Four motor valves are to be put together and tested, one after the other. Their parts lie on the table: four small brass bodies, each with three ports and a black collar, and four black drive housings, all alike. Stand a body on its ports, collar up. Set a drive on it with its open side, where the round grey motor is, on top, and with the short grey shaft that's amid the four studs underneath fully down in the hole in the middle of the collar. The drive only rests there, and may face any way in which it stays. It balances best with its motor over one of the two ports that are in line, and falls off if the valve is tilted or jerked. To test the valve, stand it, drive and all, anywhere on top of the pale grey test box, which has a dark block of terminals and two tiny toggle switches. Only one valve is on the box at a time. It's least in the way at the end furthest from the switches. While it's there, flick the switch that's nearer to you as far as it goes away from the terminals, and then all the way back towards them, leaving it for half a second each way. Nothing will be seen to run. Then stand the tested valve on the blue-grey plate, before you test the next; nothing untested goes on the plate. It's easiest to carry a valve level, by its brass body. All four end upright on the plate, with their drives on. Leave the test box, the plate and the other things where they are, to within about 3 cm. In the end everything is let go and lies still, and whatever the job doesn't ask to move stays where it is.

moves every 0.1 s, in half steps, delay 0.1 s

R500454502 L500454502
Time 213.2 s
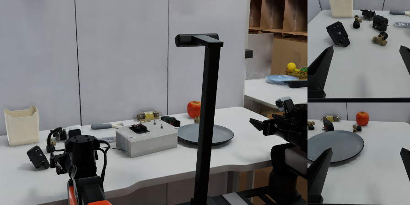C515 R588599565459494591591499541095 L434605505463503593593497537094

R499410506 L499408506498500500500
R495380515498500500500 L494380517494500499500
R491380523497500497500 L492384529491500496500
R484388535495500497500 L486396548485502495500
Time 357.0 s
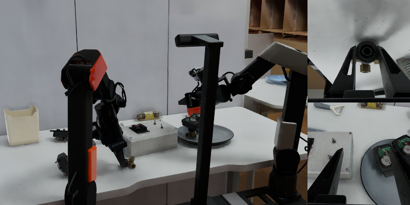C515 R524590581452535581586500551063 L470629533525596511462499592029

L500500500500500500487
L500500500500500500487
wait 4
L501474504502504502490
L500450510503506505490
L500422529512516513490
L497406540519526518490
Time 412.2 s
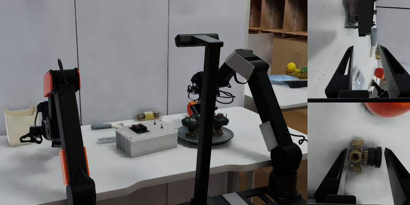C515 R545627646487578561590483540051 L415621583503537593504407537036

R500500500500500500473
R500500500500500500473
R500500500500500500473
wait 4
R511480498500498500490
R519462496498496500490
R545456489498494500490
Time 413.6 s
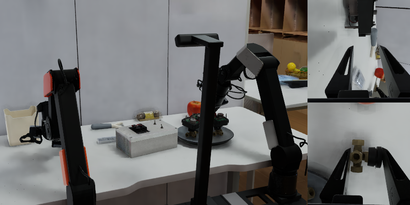C515 R556621642484580558586483548042 L415621583503537593504407537036

R568486470502492502490
R566488467504492501490
R563492463506490501490
R560496460504490501490
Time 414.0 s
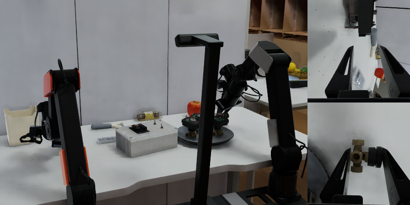C515 R569620636479580557582483555042 L415621583503537593504407537036

R556504457506490501490
R550508460506492501490
R543508462506494501490
R528504475504496501490
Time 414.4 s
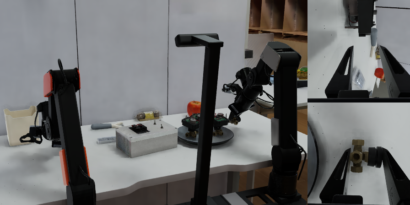C515 R579622627475579556577482561042 L415621583503537593504407537036

R520504482506498501490
R513506486506496501490
R514510485
R511508488504498501490
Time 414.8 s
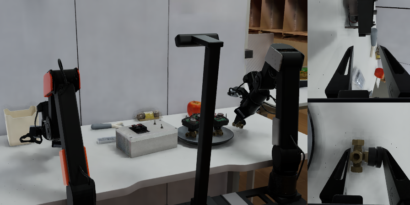C515 R582624623473578557576481562042 L415621583503537593504407537036

R507500495
R504500499
R502504500
R502506498
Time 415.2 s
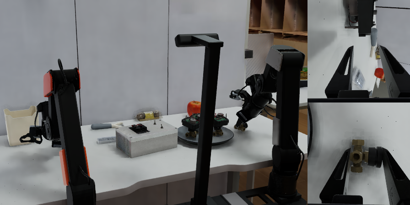C515 R584626622473577557575480563042 L415621583503537593504407537036

R502506498
R502502500
R500500502
R499500504502498500508
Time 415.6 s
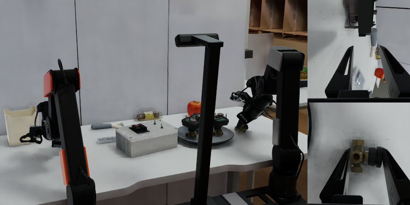C515 R584627621473577558575480562042 L415621583503537593504407537036

hold
R499500504502500500518
R499500504502500500517
R500500500500500500511
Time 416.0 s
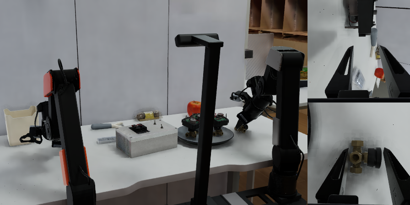C515 R584627621472576559575479563053 L415621583503537593504407537036

hold
hold
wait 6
R507480485
R515458468
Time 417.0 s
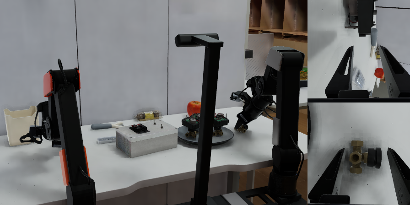C515 R584627621472577558575480563058 L415621583503537593504407537036

R516456483494510507500
R511468504487522512500
R507486516479528514500
R504494519477528513500
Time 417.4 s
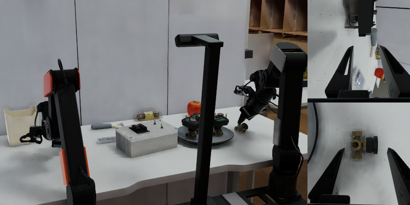C515 R586621618473579554582489557058 L415621583503537593504407537036

R504496521477528513489
R502498519477528511489
R502498517477530511493
R502498517477530511500
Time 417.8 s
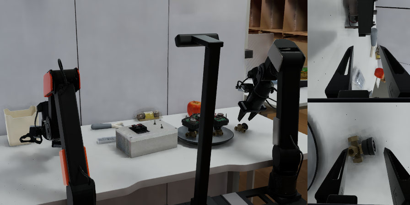C515 R587621621476586546592506538049 L415621583503537593504407537036

R502498517477530509500
R502496517478530507500
R501496515478530507500
R501496513478532507500
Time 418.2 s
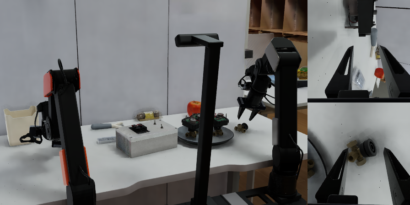C515 R588620623478591536597518514048 L415621583503537593504407537036

R502498511478532506500
R500498510478532506500
R500498508481532504500
R502498509481532504500
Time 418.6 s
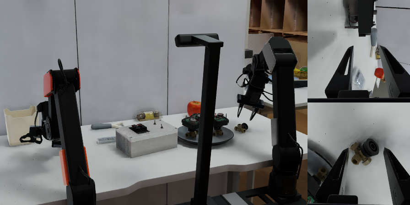C515 R588620624481595526597523487048 L415621583503537593504407537036

R501498506479532504500
R501498506479532502500
R501498504480532500500
R502496502480532500500
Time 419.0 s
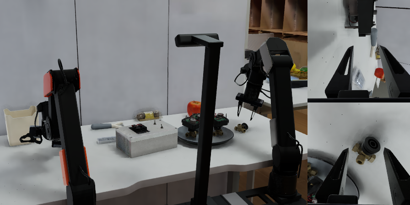C515 R589620625484597517591522464048 L415621583503537593504407537036

R502496500480532498500
R502498500480534498500
R502498498480534498500
R502498498480534496500
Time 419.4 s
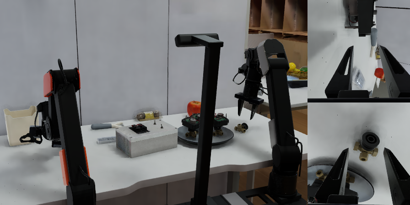C515 R589619624487599506579514440048 L415621583503537593504407537036

R503498497483534494500
R501498496483532494500
R500498498489518496500
hold
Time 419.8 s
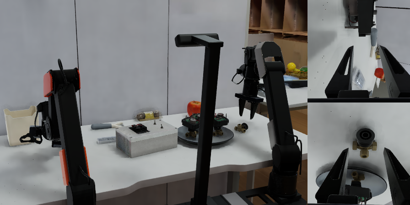C515 R590619623490599495562503421048 L415621583503537593504407537036

hold
hold
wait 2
R500518500
R498532498
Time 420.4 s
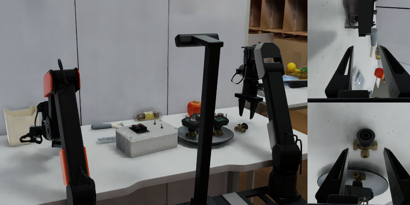C515 R590619623491599494560501420048 L415621583503537593504407537036

R499536496500500498500
R499530496
R498516498
R498512498
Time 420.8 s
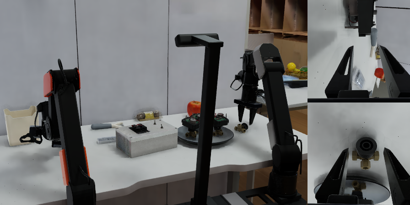C515 R590625623492599494560500420048 L415621583503537593504407537036

R498512498
R498514498
R500514498
R500514498
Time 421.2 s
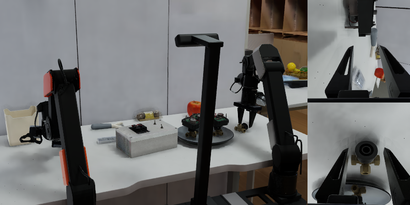C515 R589628623492599494560500420048 L415621583503537593504407537036

R500510498
R500504498500500498489
R500500500500500498489
R498498500500500500493
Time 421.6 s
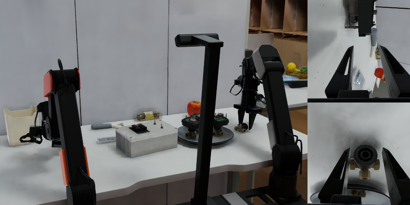C515 R590630622493600494560499420041 L415621583503537593504407537036

hold
hold
hold
R500500500502500500479
R500500500502500500479
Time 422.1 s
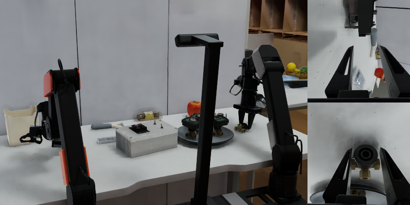C515 R589630622493600494560499420034 L415621583503537593504407537036

R500498500500500500488
R500500500500500500488
R500500500500500500488
hold
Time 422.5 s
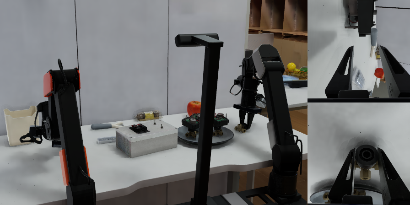C515 R589630622493600494560500420030 L415621583503537593504407537036

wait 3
R490478506503492503490
R481456512507486506490
R463448519516476512490
R455452521519468514490
R451458520522466513490
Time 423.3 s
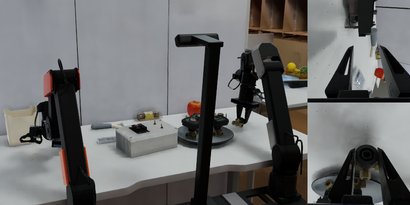C515 R585623625488599498569507428030 L415621583503537593504407537036

R451462520522468513490
R449466518522466513490
R449466518522466513490
R450468514522466513490
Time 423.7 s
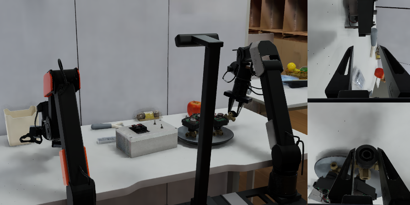C515 R576617627479598507583522448030 L415621583503537593504407537036

R450466514524466513490
R450468512524468511490
R449468509524468511490
R448470505522466511490
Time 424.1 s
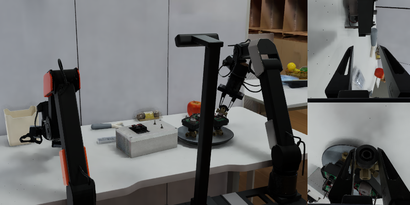C515 R566611630469594516590535473030 L415621583503537593504407537036

R448470503522466511490
R449472501522466511490
R449470499522466511490
R447472497522468511490
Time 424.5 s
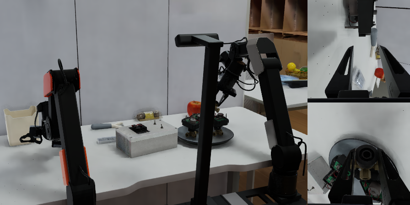C515 R558607631459589520591542497030 L415621583503537593504407537036

R447472497522468511490
R446474492522466511490
R447476491522466511490
R447478489522466511490
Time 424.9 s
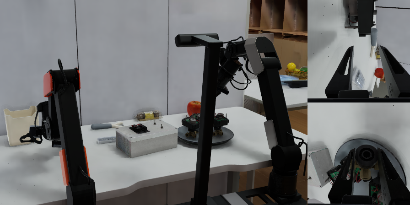C515 R547602630447582522584547527030 L415621583503537593504407537036

R448476487522466513490
R447478482522466513490
R449480481522466513490
R447482478522466513490
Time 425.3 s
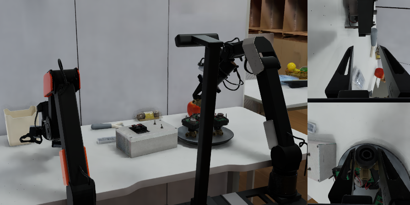C515 R537599627436574519571547553030 L415621583503537593504407537036

R449482479522466513490
R448484474522466513490
R449484471520466512490
R451488469520466512490
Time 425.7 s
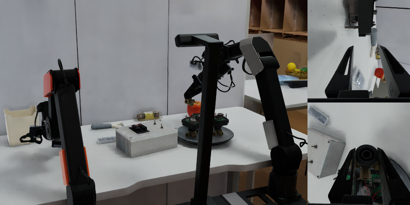C515 R528597623427567514554544572030 L415621583503537593504407537036

R452488467519466514490
R452492465519466514490
R453494463519466514490
R455496462519466516490
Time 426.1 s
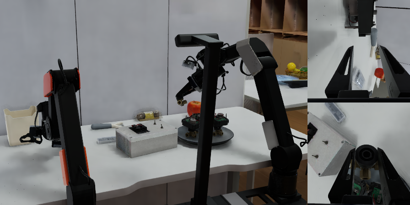C515 R518595616419558503529535589030 L415621583503537593504407537036

R457498460519466516490
R460500457519468516490
R460500457519468516490
R463502453519468516490
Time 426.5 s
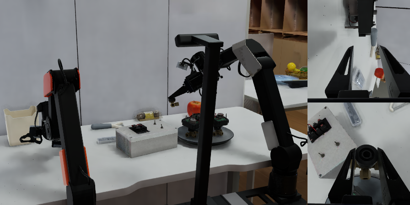C515 R510594608414550491504524597030 L415621583503537593504407537036

R465502454519468518490
R467506454519470518490
R474508460515474516490
R481508467510480512490
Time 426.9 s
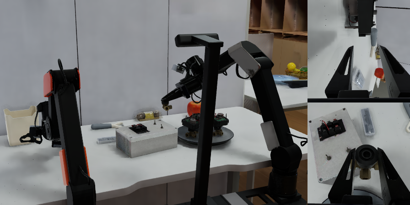C515 R504595599411541479481510598030 L415621583503537593504407537036

R487512477508484510490
R490514481507488508490
R493514484505490507490
R493510486505492507490
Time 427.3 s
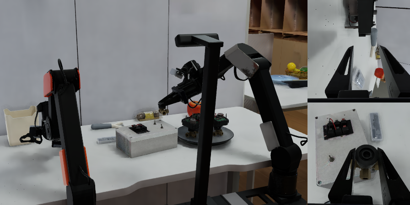C515 R501597595412537472471504596030 L415621583503537593504407537036

R494510489505492505490
R495510487505492505490
R494510489503494505490
R494508489503494505490
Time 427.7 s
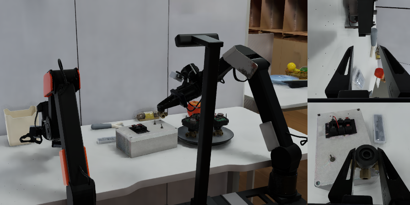C515 R501599593412536469467500595030 L415621583503537593504407537036

R495504493503496503490
R497500497
hold
hold
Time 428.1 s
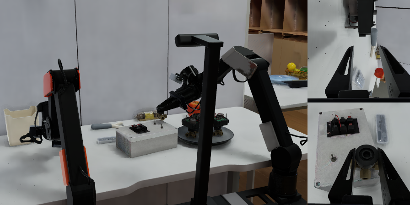C515 R500601592412535468465499594030 L415621583503537593504407537036

hold
R498504498 L497506514498500498500
R497510497500498502490 L494512525499502496500
R497514495 L496514530
R497514495 L497516524
R499510496 L500514520
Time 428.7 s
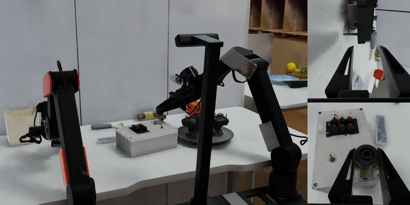C515 R499602591412534468465498594030 L414622587504537593503407537036

R500508498 L504512519498502498500
R500504498 L506512518
R500504500 L504510517
R500504500 L505510515
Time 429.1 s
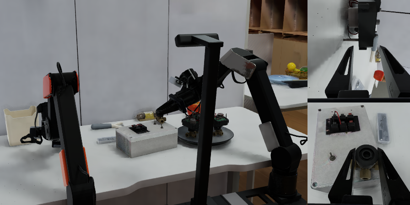C515 R499603591412534467464498593030 L414624590505537593502407537036

R500506500 L504506511498502500490
R500504500 L503504505498502500490
L502500502500500500494
hold
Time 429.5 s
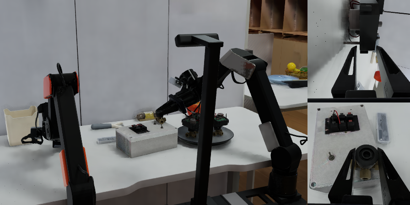C515 R499604591412534467464498593030 L414625591506538592502408538027

R500502498500500502516 L504502501500502500481
R500502498500500502516 L503502503500502500481
R500502498500500500512 L502502502500500500488
L502502500500500500488
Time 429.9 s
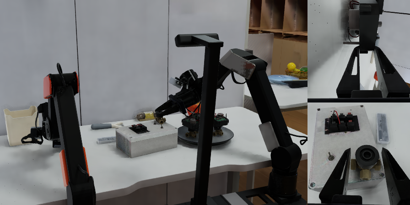C515 R499604591412533467464497593043 L414624591506538592502408538020

L502502500500500500488
hold
hold
hold
